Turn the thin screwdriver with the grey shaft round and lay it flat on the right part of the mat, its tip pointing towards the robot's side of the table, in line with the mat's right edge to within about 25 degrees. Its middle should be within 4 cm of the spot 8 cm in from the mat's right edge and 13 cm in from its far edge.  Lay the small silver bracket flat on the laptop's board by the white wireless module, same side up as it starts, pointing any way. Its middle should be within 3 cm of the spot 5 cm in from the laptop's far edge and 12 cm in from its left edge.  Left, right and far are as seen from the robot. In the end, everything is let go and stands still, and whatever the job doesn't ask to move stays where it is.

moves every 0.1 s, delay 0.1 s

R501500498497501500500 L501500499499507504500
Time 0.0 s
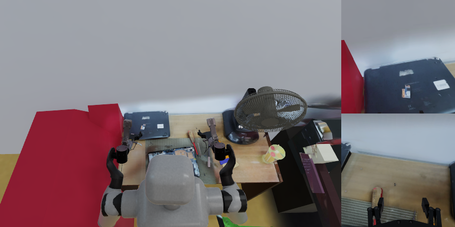C558 R549792400486559580598497520071e578784277 L437793396508558581599501489070e417784271

R501501495494502500500 L502501498499514507500
R501498494494502500495 L501502498499517509500
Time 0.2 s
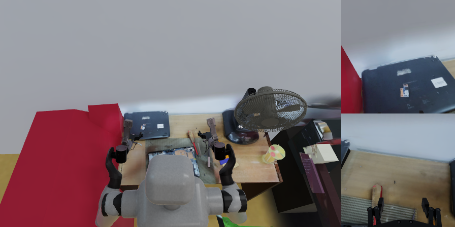C558 R550793399487563577598498518071e578784279 L438793396514558580598506479070e410781272

R502497492495502500495 L502504497498517510500
R506499490495501497494 L501505497498516510494
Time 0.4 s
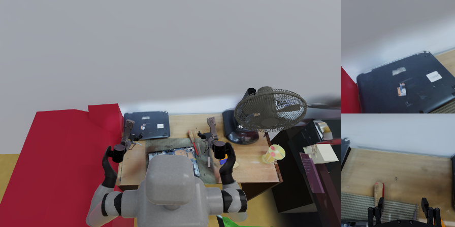C558 R550792397488566574599500516067e582782281 L438794395520560577593512466070e401776273

R505501488494501498500e530485509 L501506497498516510494e458466509
R505501488494501498495 L501507497498517510494e461464511
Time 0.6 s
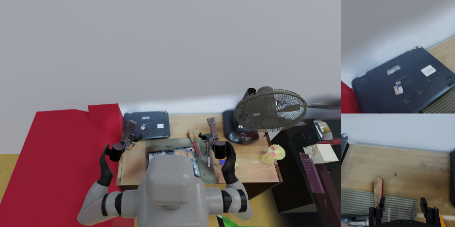C558 R550793394488570571599501516064e587780282 L439795395525563574588517455066e393770275

R506501488494501498500 L500507497498517511500
R504502487494502499500e516490506 L499507498498516510500
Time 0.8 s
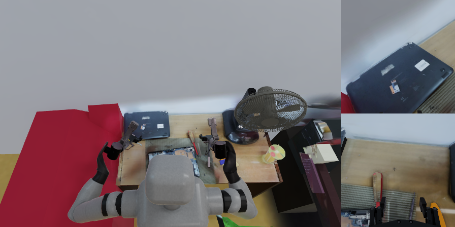C558 R551793392489572568599500515062e590778283 L440796394529565570582521447064e388765277

R505502488494502499500 L500507498498516509500
R504503488494501499495 L499507499498516510495
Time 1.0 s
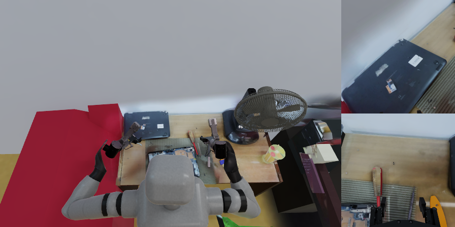C558 R552795388491577564599501513061e593777284 L440798393534568565571527435063e383758280

R504502489494502499495e510493505 L500507499499516510495
R504503489494502499494e516488507 L500506499499516509495
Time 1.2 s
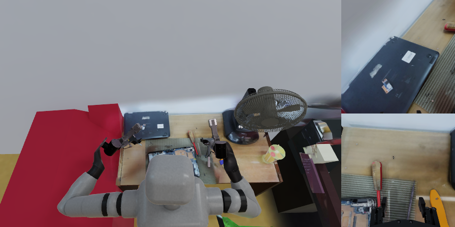C558 R553795385492580560599502511057e595775285 L441799393537571560560531426059e380754283

R505503489494501499500 L500507498498517509500
R505504489494501499500 L499506500498516509500
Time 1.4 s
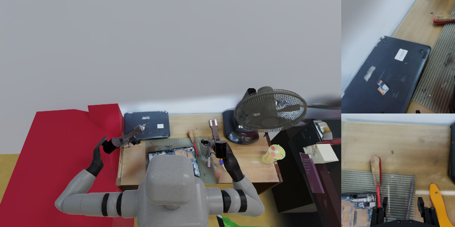C558 R553796383492583556599502511054e597773285 L441801392539574554548533419057e379751286

R504504489494502499500e529474510 L499506500499516509500
R503506489494502499495e538463514 L500506500499516509495
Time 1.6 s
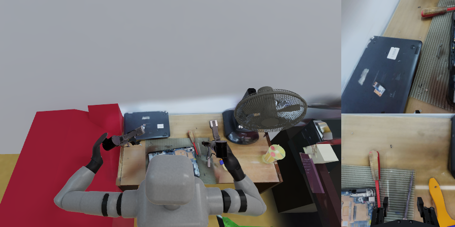C558 R553797380492585552600504508054e602769287 L441802392541577548535536413057e378749289

R508506489494501497495 L499506500498516509495
R506507489494501498494 L501505501498516509495
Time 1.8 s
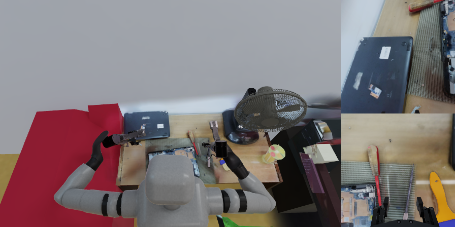C558 R554799378494588548600503508050e608763289 L441804391541581542522536409053e378748292

R505507490494502498500e520471512 L501505501499516509500
R505508489493502499495e519470513 L502506500499517508500
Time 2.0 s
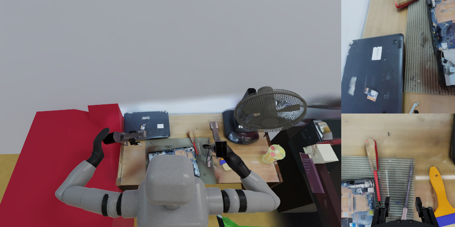C558 R555800376495589545600503506047e611759290 L441805391540583538512537408052e379747295

R507507490494502498500 L501507500498516508500
R505508491494502498500 L501506501498516509495
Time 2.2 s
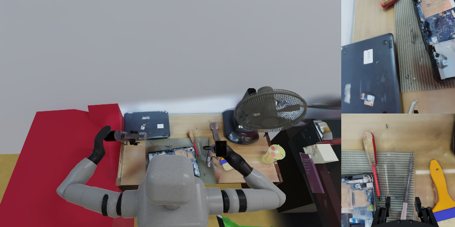C558 R556802373496592539600502504044e615753293 L441807391539587531494535407051e380747299

R504509491493502499500e508482510 L501506501499516509495
R505509492494502499495 L501506501499516508494
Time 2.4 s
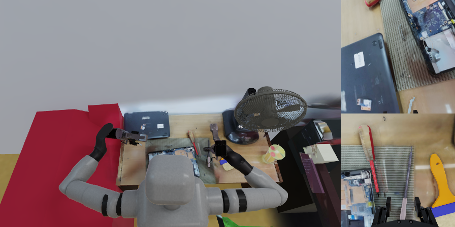C558 R556804371496593536600503503044e616751294 L441808391537589527484534407049e381747302

R505509493494502499495 L501506500498517508500e504491519
R504510492493502499494e504486509 L501506500498516508500e504489520
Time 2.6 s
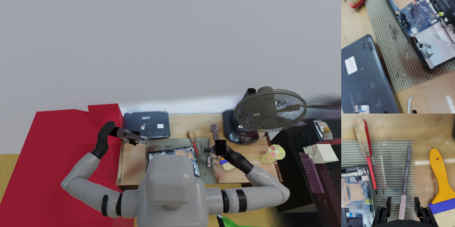C558 R556806368497595530600503501039e617748296 L442810390534592520467531411045e383746306

R505510493494502499500 L500506501499516509500
R504511494494502499500 L500507501499517509495
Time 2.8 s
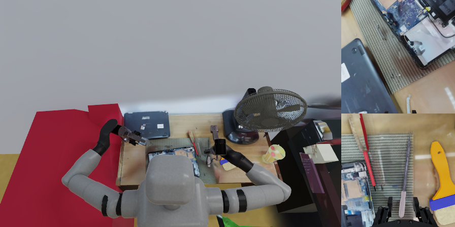C558 R557808367498597526600502500037e618746298 L441811390529594515454528415044e384745310

R503512494493502499500 L501506500498517509495
R504512496493502499495 L500506500498516509495e506487520
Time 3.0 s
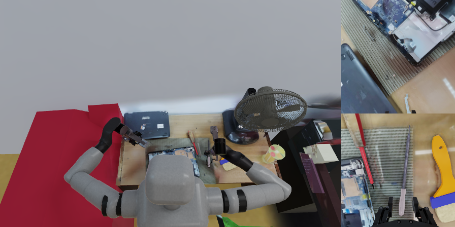C558 R557811365498598520600502499036e618745299 L441813390525596511442523422040e386744314

R504511497494502499495 L501506501499515508500e505483520
R502507499497501499500 L499503502499509506500
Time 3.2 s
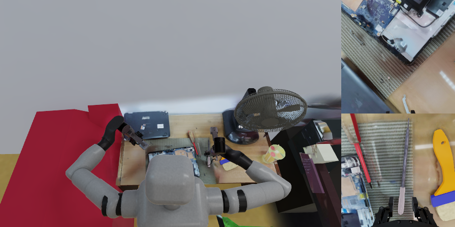C558 R558813364499599516600502498033e618744301 L442814390521597508435520427039e387742316

R501506500497501500500 L500503501499509505500
R500508499496502500500e499493510 L499504500499511506500
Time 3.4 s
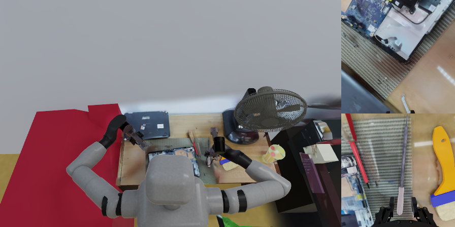C558 R558814364499599514600501497032e618744302 L442814390518598506429517431038e388741319

R501508499496501499500e499491511 L500504500499510506500e504485513
R502506500496501499500 L500503500499512506500e505481515
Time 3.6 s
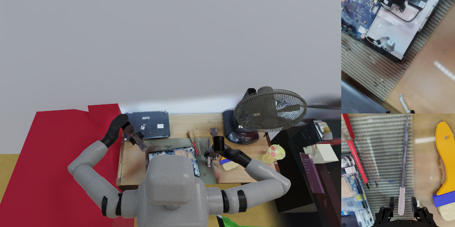C558 R558816363499599511600501496032e617743304 L442815390514599504423514437038e389740321

R501506501495502499500 L497502501499515508500
R500505500496501500500 L499501502499510506500
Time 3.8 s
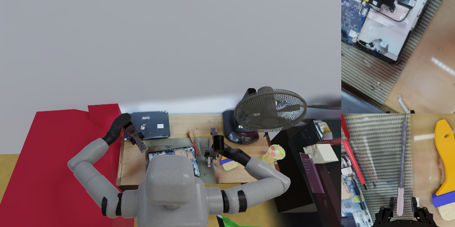C558 R558818363500600506600500494032e617742306 L441816390508600502415508447038e390736324

R500503501496501500500 L501501501499510506500
R500503500494502500500e497493513 L499502500499515508500e509484515
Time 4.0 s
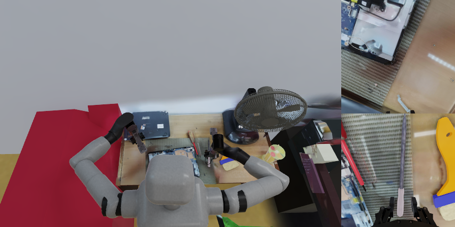C558 R558819363499600503600501494032e616741308 L441816390504600501412504453038e392735327

R500501502496501499500e498495510 L501502500499510505500e506484512
R501500503 L498499502500502502500
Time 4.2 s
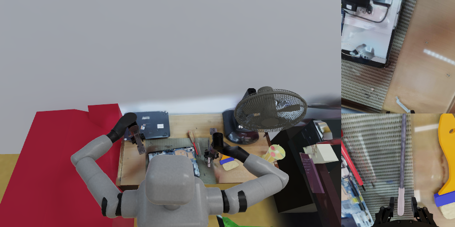C558 R558819363500600500600500493032e616741309 L441817390501600500408501460038e393733328

hold
hold
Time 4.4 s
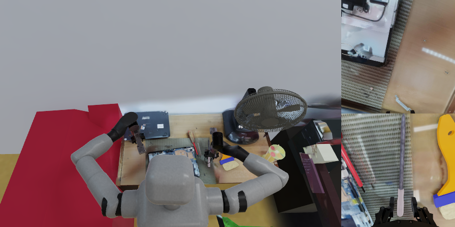C558 R558819363500600500600500493032e616740310 L441817390500600500408500461038e394732329

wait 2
R499503499 L500503499
R498506499 L501505498500501500500
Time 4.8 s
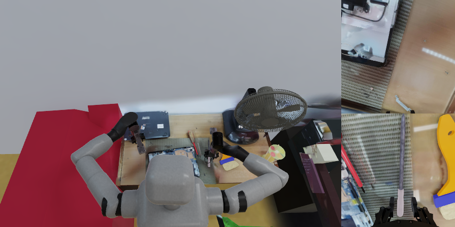C558 R558820363500600500600500493032e616741310 L441817390500600500408500461038e394732329

R498506499 L500506498
R499506498e501492504 L501507497e502488505
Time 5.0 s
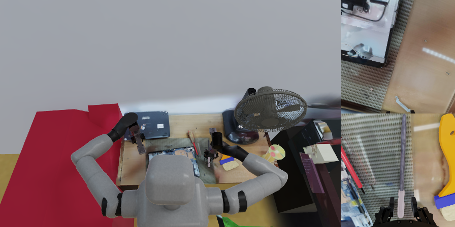C558 R558820363500600500600500493032e615741311 L441818390500600500408500461038e394731329

R499507498500501500500e502490505 L501508497e502485506
R503505501 L499505499500502502500
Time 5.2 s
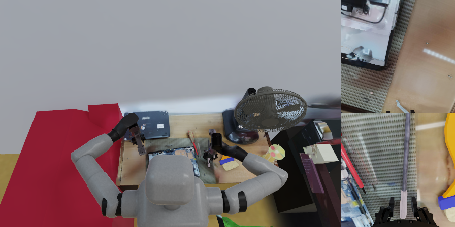C558 R557822362500600499600500493032e615740312 L442820389501600500408501461038e394730330

R501505501 L501505499
R501507500 L502506499
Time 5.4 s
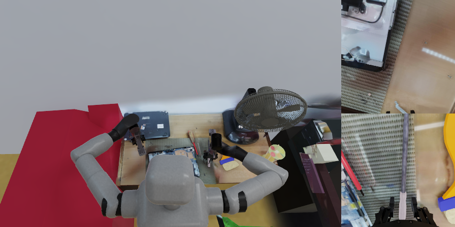C558 R557823363500600500600500492032e615739312 L442820389500600500408500462038e394728330

R500507499 L501507498500501500500e502492504
R500505499e501493503 L501508498e503491505
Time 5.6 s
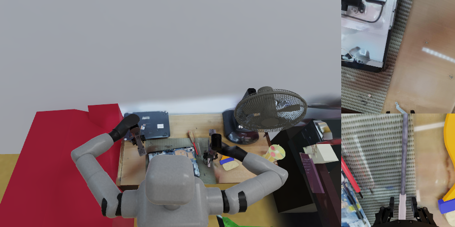C558 R558824363500600500600500492032e615739312 L442822389500600500407500462038e395728331

R500504499e501492504 L499506500500502501500
R502502501 L501505499
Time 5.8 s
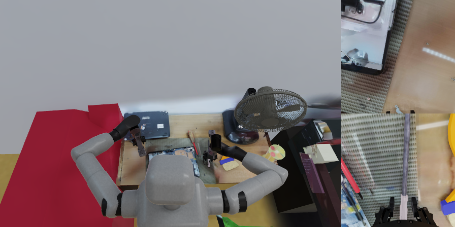C558 R557825362500600499600500492032e615738313 L442823388500600500407500463038e395727332

R502501502 L501505499
L500506499
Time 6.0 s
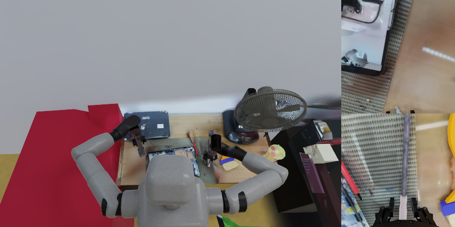C558 R557826362500600500600500492032e615738313 L442824388500600500407500464038e396727332

L500506499e503495503
L500505499e503493504
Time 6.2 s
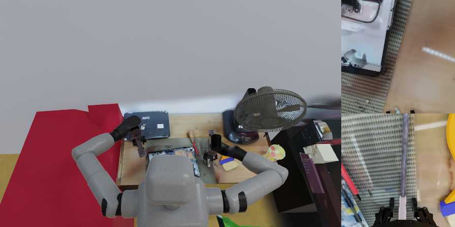C558 R558826363500600500600500492032e615738313 L442826388500600500407500464038e396726332

Re501492503 L500503501
Re501491503 L500503500
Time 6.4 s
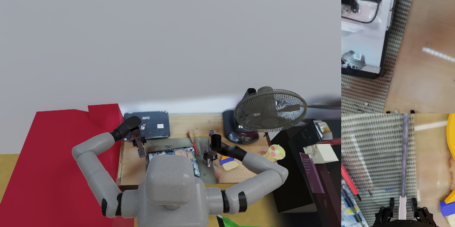C558 R557826362500600500600500492032e615737314 L442826388500600500407500464038e396726333

R502499501 L501503500
L500503499
